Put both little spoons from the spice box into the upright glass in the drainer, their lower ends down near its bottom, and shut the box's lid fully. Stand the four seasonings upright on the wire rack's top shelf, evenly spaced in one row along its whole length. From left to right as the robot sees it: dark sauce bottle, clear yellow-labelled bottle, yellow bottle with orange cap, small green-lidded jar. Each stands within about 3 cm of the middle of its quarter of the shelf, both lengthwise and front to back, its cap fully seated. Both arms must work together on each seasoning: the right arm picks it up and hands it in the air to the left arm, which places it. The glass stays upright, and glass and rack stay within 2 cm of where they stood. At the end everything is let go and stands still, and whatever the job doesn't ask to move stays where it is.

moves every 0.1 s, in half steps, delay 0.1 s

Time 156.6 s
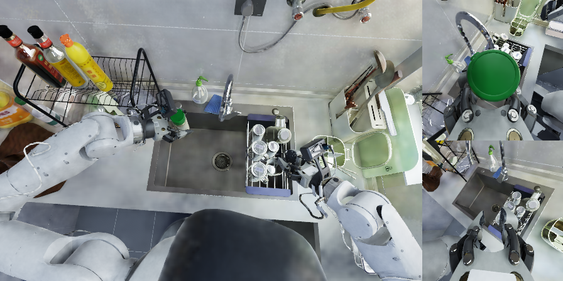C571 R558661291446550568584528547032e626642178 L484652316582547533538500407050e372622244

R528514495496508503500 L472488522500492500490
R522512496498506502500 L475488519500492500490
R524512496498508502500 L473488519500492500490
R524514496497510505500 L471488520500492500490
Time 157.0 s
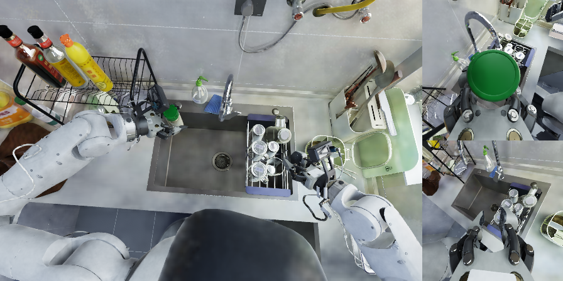C571 R563663290448549570586530542032e626638174 L479650319580547537542500409050e371624241

R523516494497508505500 L470486522500490500490
R521516492497508505500 L470486522500490498490
R523516494497508505500 L470486522502492498490
R525516493496508503500 L470488522502492500490
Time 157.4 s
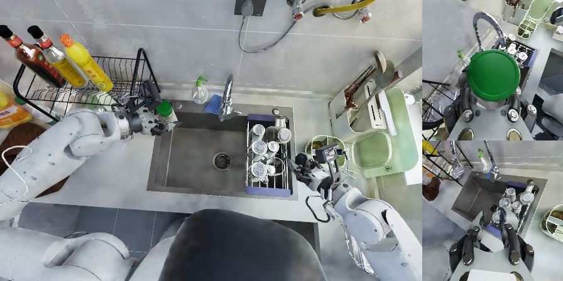C571 R567665290451548573587534536032e626633170 L475648322578547541546500411049e370626239

R525516493496508503500 L469488520500492500490
R521514494497508505500 L473488517500492500490
R519514494497508505500 L475490517500492500490
R517512493498506502500 L477490517500492500490
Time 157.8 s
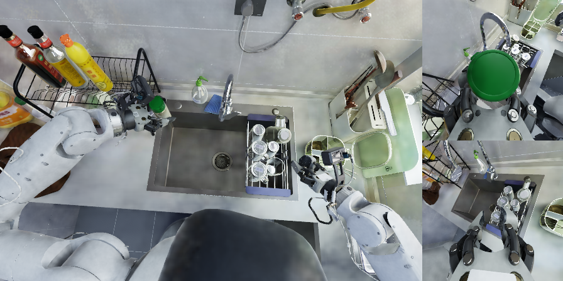C571 R571667289453547575587538531032e626629167 L470646324576547544550500413049e370627237

R515510493498506502500 L477490517500492498490
R515510493498506502500 L479492516500494498490
R511510494498504502500 L478494514500494500490
R509510494496504503500 L480492514
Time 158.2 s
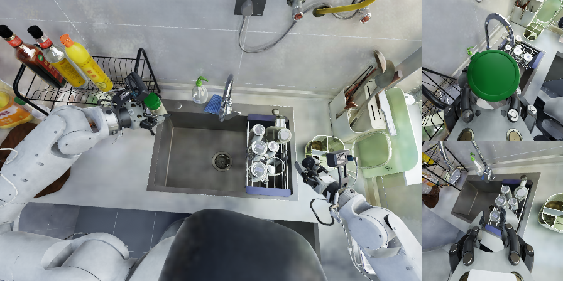C571 R574668288455546576588540528032e625626165 L467645326575547547553500415049e370628236

R509508496 L484492513500494500490
R511506496498504500500 L484494511
R509506496 L485496509
R507506497500504502500 L485496509500496498490
